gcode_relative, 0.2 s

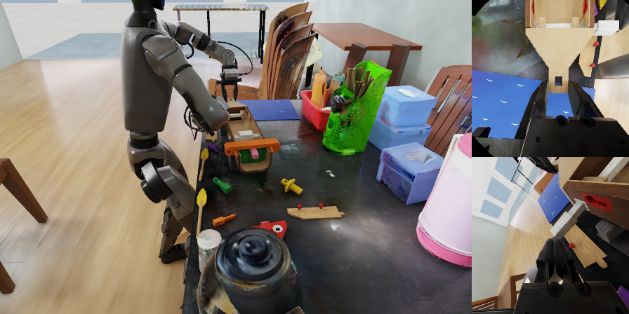R 152 40 72, 32 86 -39, 50 -50 -70, 0. L 281 118 93, -10 -48 -87, -98 22 0, 28. Camera -124 -886 519, 33 78 -54, 92 -39 0

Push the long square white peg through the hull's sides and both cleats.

T1 G91 G1 X-3.0 Y-0.9 Z1.6 A-1.1 B-0.8 C-3.2 S0.0
T2 G91 G1 X0.0 Y0.0 Z0.0 A0.0 B0.0 C0.0 S0.0
